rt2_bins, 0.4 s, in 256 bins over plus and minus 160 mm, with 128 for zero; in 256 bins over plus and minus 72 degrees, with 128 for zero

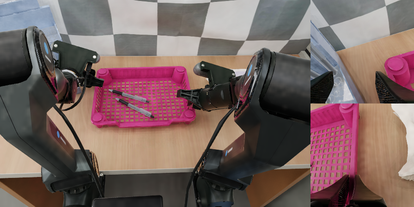R 239 -132 43, 50 34 -80, 4 -93 -37, 7. L 336 213 85, 85 9 -52, -9 -95 -30, 58. Camera -192 1 581, 62 -3 -78, -2 -100 2

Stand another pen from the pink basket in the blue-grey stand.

0 128 128 128 128 128 128 252 129 79 125 158 165 90 103
